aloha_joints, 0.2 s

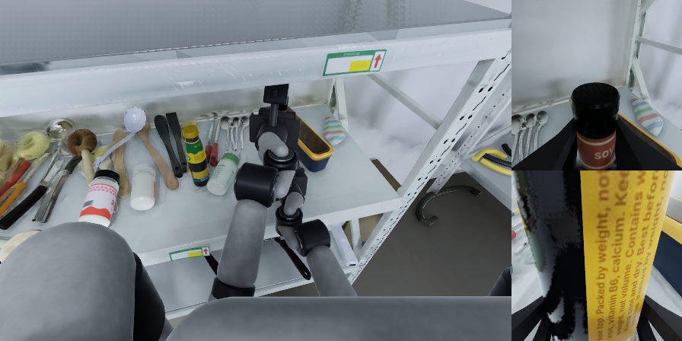R joints 26 1 -24 -115 -15 13 4, 553 -1 38, 96 21 -16, 22 -98 0, 61. L joints 19 -3 -31 -137 -18 38 3, 563 1 215, 97 -23 -6, -23 -97 1, 28. Torso joints 570. Base. Camera 65 59 536, 70 0 -72, 0 -100 0
[0.326, -0.048, -0.544, -2.394, -0.312, 0.666, 0.046, 0.32, 0.452, 0.011, -0.422, -2.010, -0.259, 0.230, 0.074, 0.68, 0.570, 0.000, 0.000, 0.000]

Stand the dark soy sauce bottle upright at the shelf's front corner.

[0.367, -0.032, -0.568, -2.406, -0.368, 0.608, 0.037, 0.00, 0.446, 0.001, -0.422, -2.002, -0.265, 0.223, 0.083, 0.56, 0.570, 0.000, 0.000, 0.000]
